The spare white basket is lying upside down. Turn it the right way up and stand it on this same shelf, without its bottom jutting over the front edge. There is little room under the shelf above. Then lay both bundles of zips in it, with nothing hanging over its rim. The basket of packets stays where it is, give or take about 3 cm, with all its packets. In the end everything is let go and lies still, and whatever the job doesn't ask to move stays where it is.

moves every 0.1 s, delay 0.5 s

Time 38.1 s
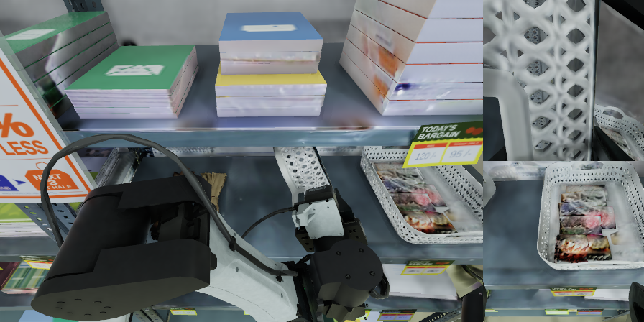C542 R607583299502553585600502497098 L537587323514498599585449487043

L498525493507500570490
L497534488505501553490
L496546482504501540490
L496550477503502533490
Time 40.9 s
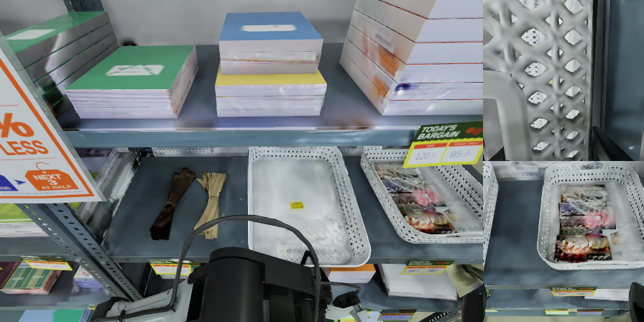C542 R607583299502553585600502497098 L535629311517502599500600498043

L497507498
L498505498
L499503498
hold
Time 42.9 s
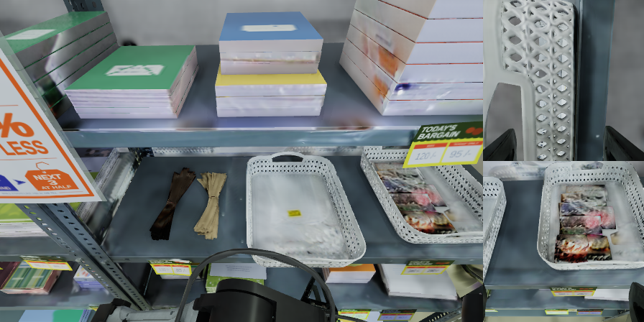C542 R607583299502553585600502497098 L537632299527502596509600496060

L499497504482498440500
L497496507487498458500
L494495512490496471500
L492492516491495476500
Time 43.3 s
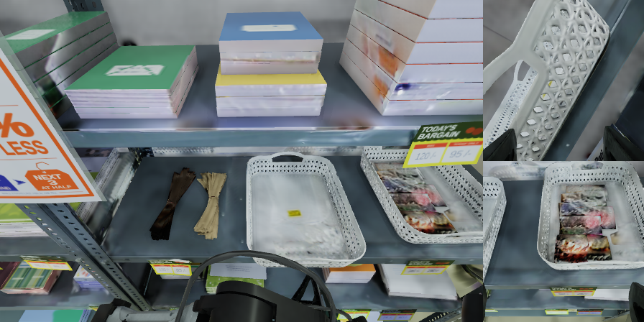C542 R607583299502553585600502497098 L537631298528502596560578481060

L491489523491493479500
L490489528492491482500
L490493530494491489500
L492496527496493495500
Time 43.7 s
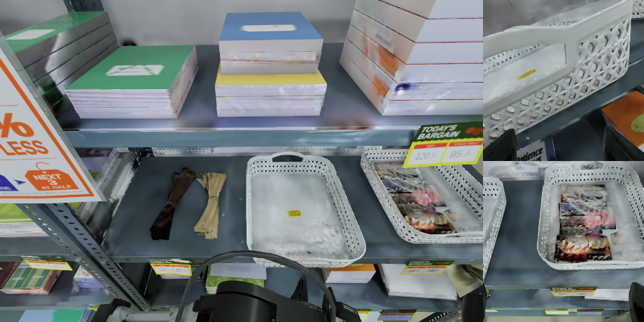C542 R607583299502553585600502497098 L537633299528502596592529473060

L496496523497494498500
L500493518498496498500
L503490515498497498500
L503488514498497498500
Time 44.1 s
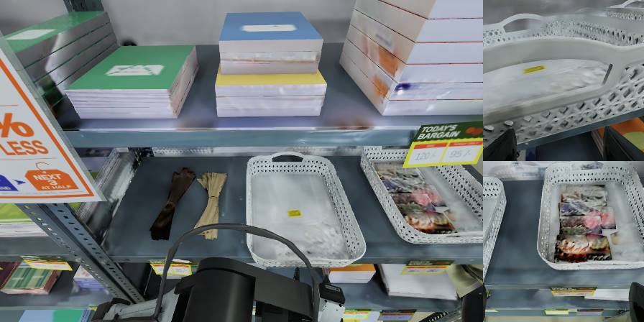C542 R607583299502553585600502497098 L534631304522504598597505478060

L503488514499497498500
L503487514499497498500
L502487514499497498500
L503487514499497498500
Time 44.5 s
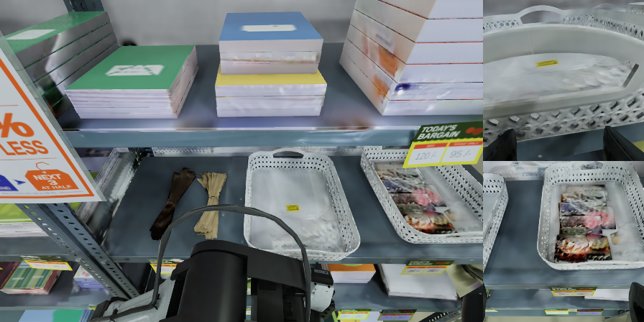C542 R607583299502553585600502497098 L532632310515505599599503484060

L504487511
L504487508
L504488506
L504488505
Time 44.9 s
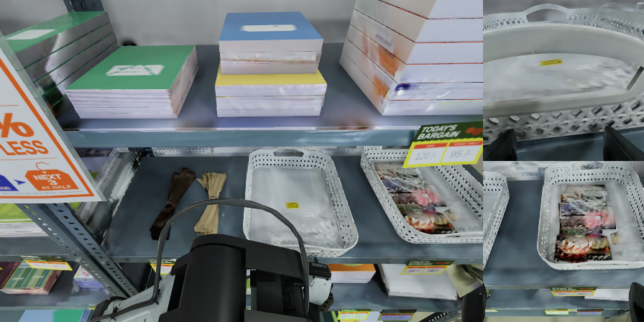C542 R607583299502553585600502497098 L531632313512506599599502488060

L504488505
L504487505
L504489505
L503492504
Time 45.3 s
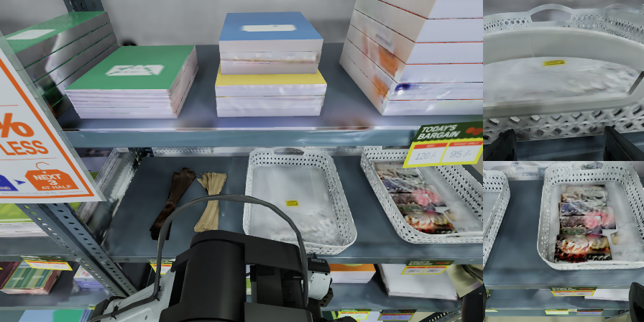C542 R607583299502553585600502497098 L531632315510506599599501489060

L501498502
hold
hold
hold
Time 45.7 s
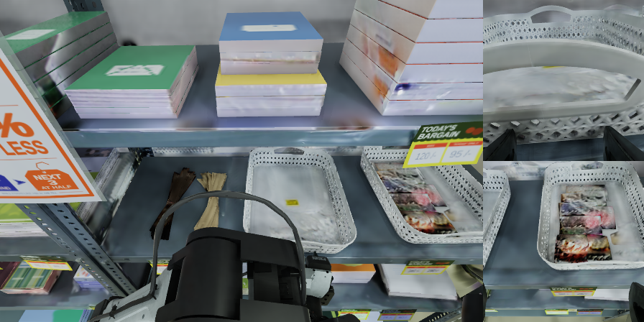C542 R607583299502553585600502497098 L532631315510506599599501490060

L499500503
L499500507
L500500509
L499501509
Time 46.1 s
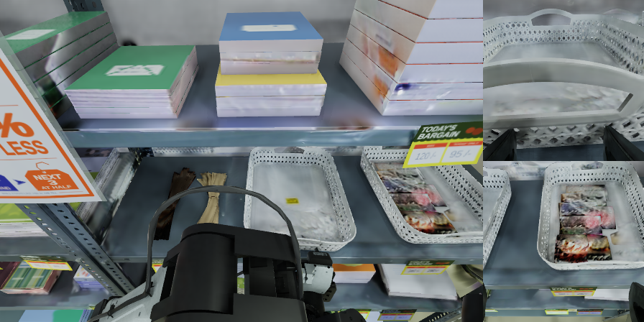C542 R607583299502553585600502497098 L532629316510507599599499490060

L498499497497504500500
L496498486494508501500
L484488479487511502505
L474480475482512503505
L459477481481508504507
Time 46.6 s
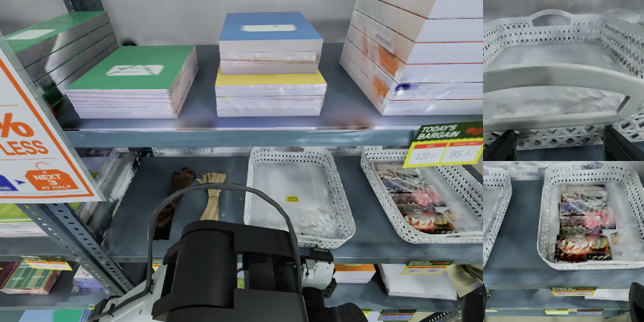C542 R607583299502553585600502497098 L533628318510507599600500490060

L446482490482504507505
L441494499488500510500
L443500503492497510500
L450501507496495509500
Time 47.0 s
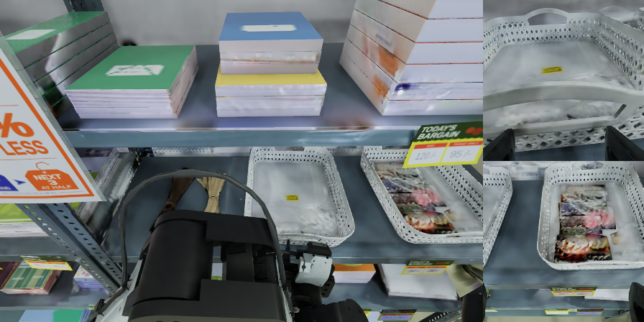C542 R607583299502553585600502497098 L532625317514511598599500486062

L452500511497494507500
L452498514498494506500
L454498516498494505500
L457503520497494505500
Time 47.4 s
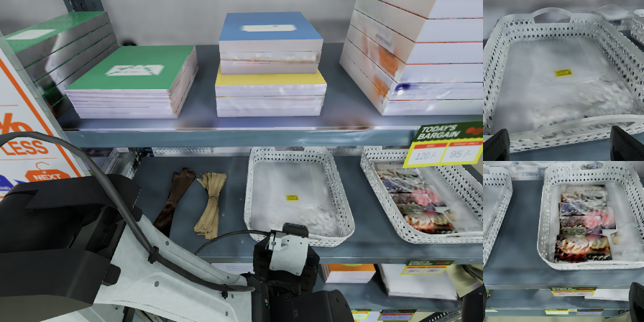C542 R607583299502553585600502497098 L519610314522527594598494479069

L461510523495496506500
L464514524494497506500
L471518525492499505500
L478520526491501502500
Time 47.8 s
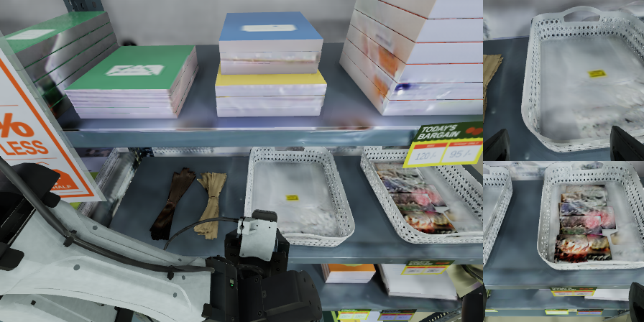C542 R607583299502553585600502497098 L505607318515531594599496485069

L482521527490502501500
L486522526490503501500
L492519523492504499500
L496517519493505499500
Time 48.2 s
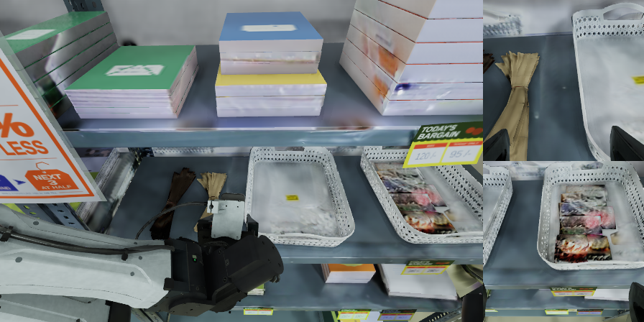C542 R607583299502553585600502497098 L490607326506537593600498495069

L498517515494505499500
L500516512495505500500
L501514510496504500500
L502513508497504499500
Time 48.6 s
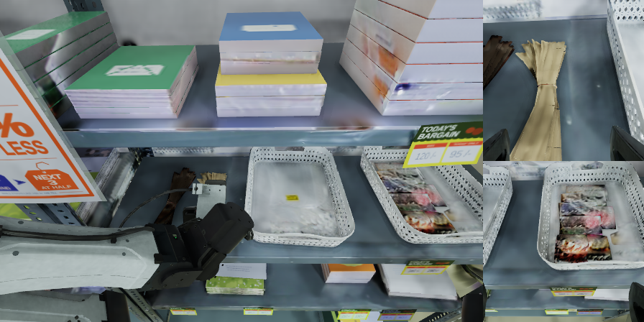C542 R607583299502553585600502497098 L480613336500547588600501500069

L501511508498503499500
L501509508498503499500
L501509507
L501509507499502499500
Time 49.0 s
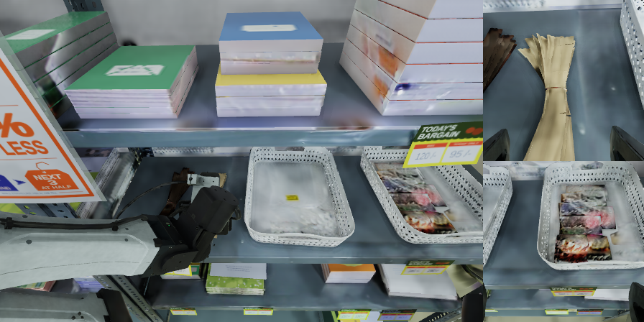C542 R607583299502553585600502497098 L477616341500553585600500499069

L502508507
L503507505
L504505504
L505504503
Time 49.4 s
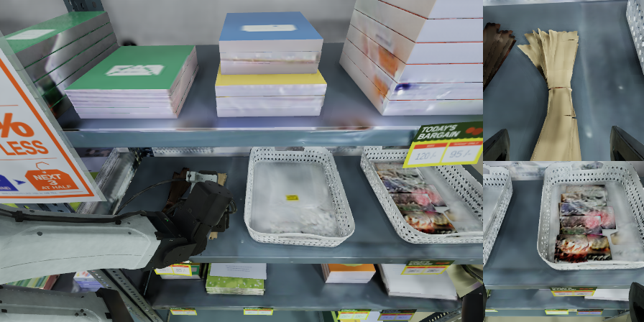C542 R607583299502553585600502497098 L475618343501556583600500498069

L504504502
L503504502
L503504502
L503504501
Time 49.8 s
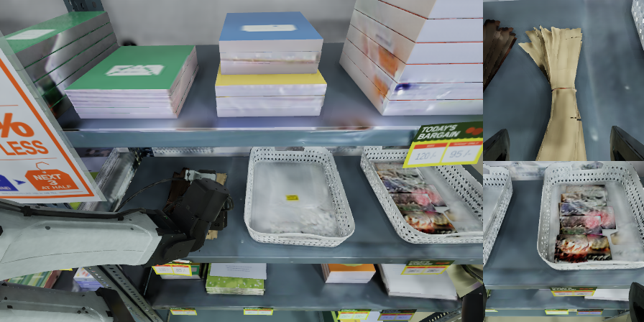C542 R607583299502553585600502497098 L475619344501557582600500498069

L502502501
L502500501
hold
hold
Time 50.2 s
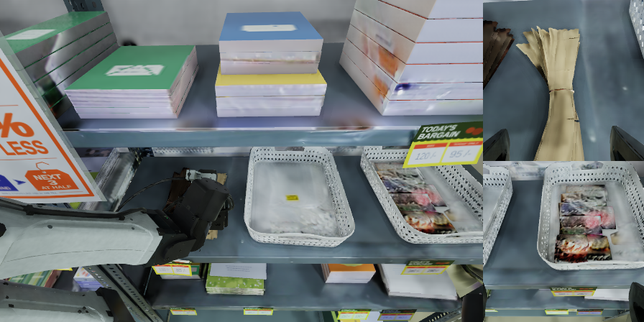C542 R607583299502553585600502497098 L475619345502557582600500497069

hold
hold
L499509509498500501500
L499517519497499501500
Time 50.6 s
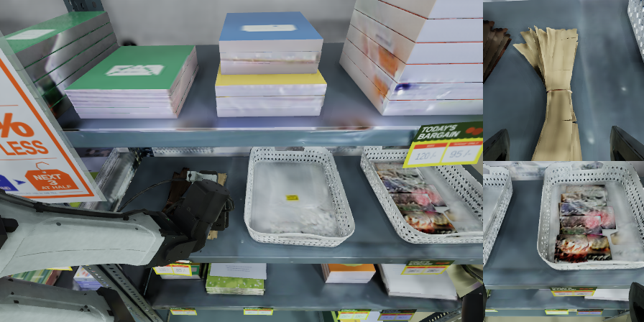C542 R607583299502553585600502497098 L476620345503556583600499497069

L500521526497499500500
L504513528499500498500
L511501530503501495500
L513492526505501495500
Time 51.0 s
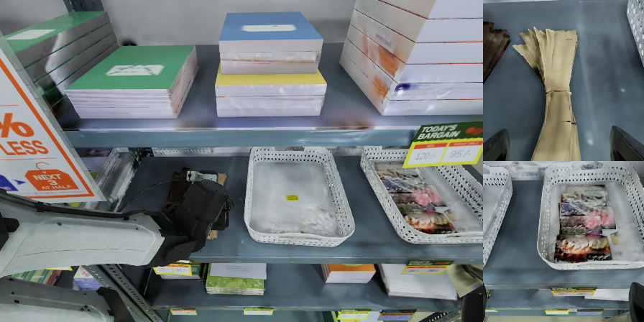C542 R607583299502553585600502497098 L476620345503556583600499497069

L511494522504501495500
L508496518504501496500
L506498517503500497500
L506497514503500498500
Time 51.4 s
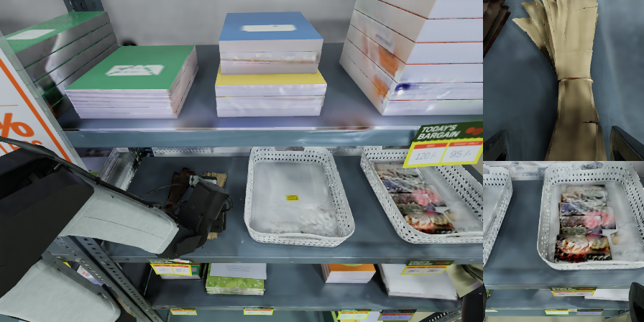C542 R607583299502553585600502497098 L473631349498563578600504499069

L507496514503500497500
L507496514504500497500
L506499513503500498500
L505501512
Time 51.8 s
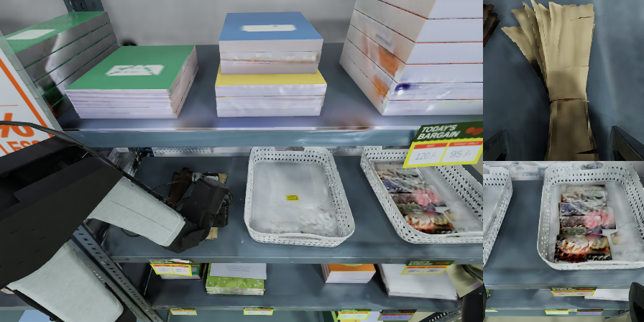C542 R607583299502553585600502497098 L474633353500563578600502498069

L503501509
L502501507
L501501504
L501501504
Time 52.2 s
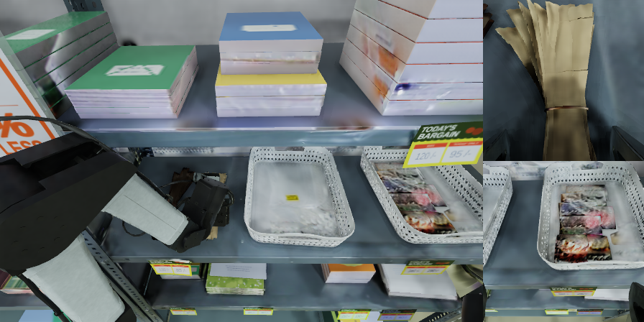C542 R607583299502553585600502497098 L475634355501561579600500498069

L501501504
L501501504499500500494
L500501503499500500494
hold
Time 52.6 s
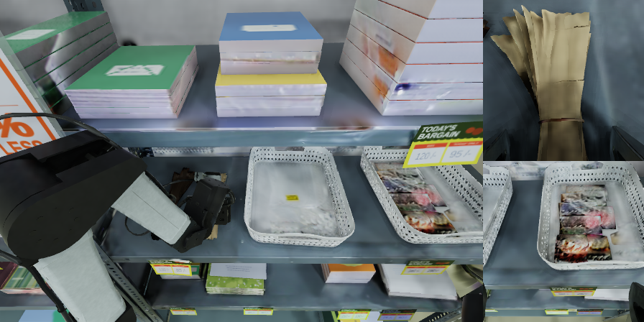C542 R607583299502553585600502497098 L475634357502559580600499498069

hold
hold
hold
L500500499499500500460
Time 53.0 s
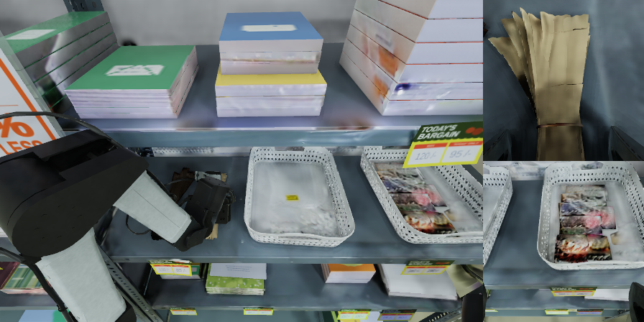C542 R607583299502553585600502497098 L476634358502559580600499498065

L500500499499500500460
L499501499499500501476
L499500499500500500484
L499500499500500500484
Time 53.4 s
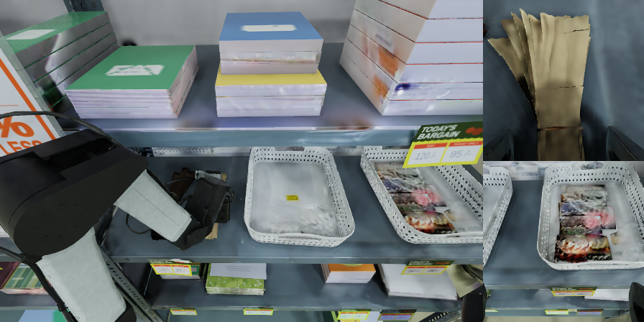C542 R607583299502553585600502497098 L476634358502560580600499498063

L499500499500500500484
hold
hold
hold
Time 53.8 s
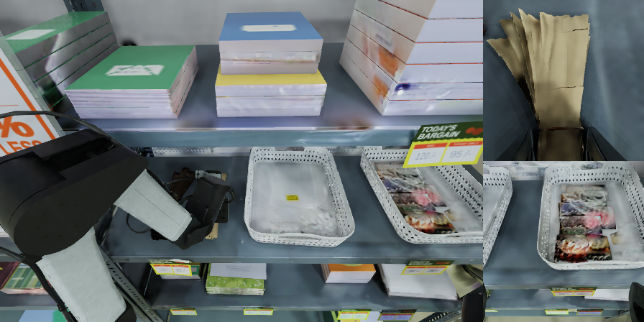C542 R607583299502553585600502497098 L476635358502560580600499498037

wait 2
L499492499504500500490
L499484500508500500490
L499476500513500500490
L501467502517499499490
L503455501519499498490
L506443498521499496490
L506433491521499496490
L504431485520499496490
L501435479517499498490
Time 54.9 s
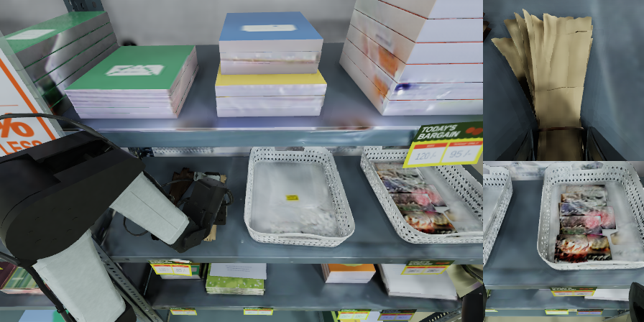C542 R607583299502553585600502497098 L474634356502559581600501497037

L497442475514498500490
L499448473512498502490
L503452472510497503490
L515465479508497503490
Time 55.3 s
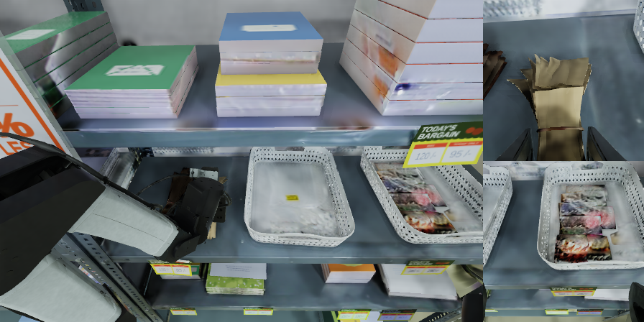C542 R607583299502553585600502497098 L476620354505546589600499495037

L527473487506497502490
L528477495506496499490
L532481498506496497490
L535483500506495495490
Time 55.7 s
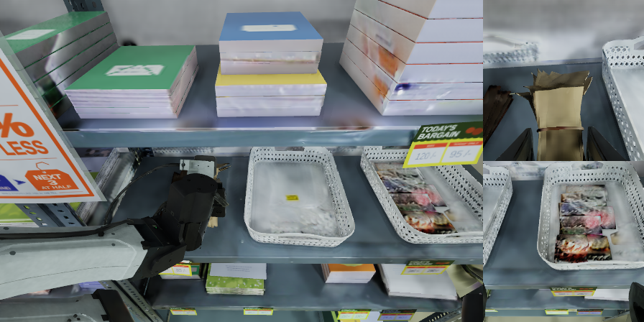C542 R607583299502553585600502497098 L478601346509531595600497491037

L537483501505495494490
L540482502506495492490
L541481502506495490490
L539484501505495491490
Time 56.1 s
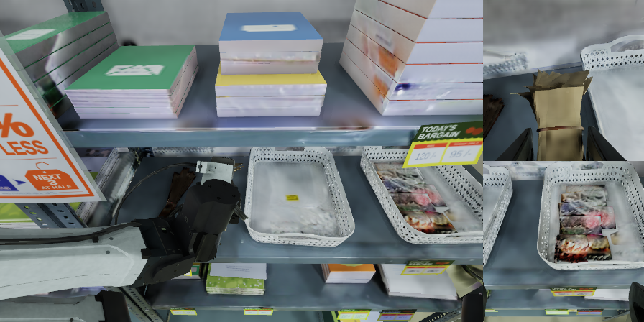C542 R607583299502553585600502497098 L487597341511529595599504487037

L541484501505495491490
L542484501505495491490
L539487500504495493490
L539490499503495494490
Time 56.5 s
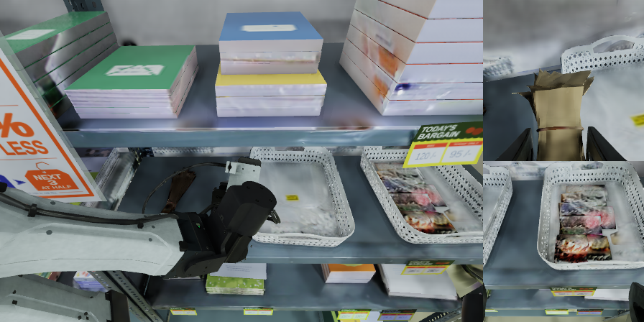C542 R607583299502553585600502497098 L498597341511529595599507487037

L540491499503495494490
L538492498503495495490
L537499501502496496490
L536505505501496496490
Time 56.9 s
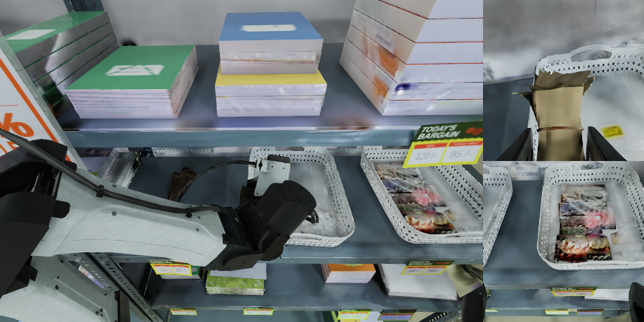C542 R607583299502553585600502497098 L511596341511527596599505487037

L530506506501496496490
L527513510499496497490
L524518514497496497490
L520515513497497496490
